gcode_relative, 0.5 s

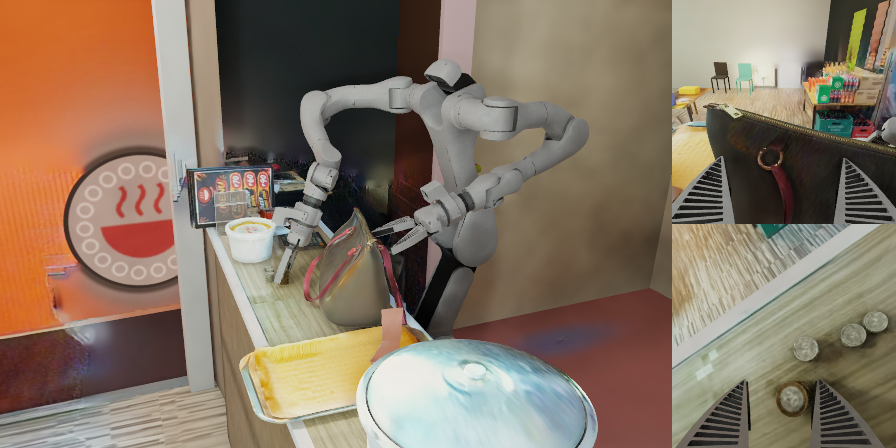R 526 -12 28, 42 8 -90, -47 -83 -30, 70. L 305 260 217, 94 -1 -34, -2 -100 -1, 119. Camera 964 1690 840, -32 -88 -34, -94 34 0

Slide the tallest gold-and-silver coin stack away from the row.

T1 G91 G1 X3.4 Y4.9 Z-0.4 A0.0 B0.0 C0.0 S69.5
T2 G91 G1 X0.0 Y0.0 Z0.0 A0.0 B0.0 C0.0 S119.2
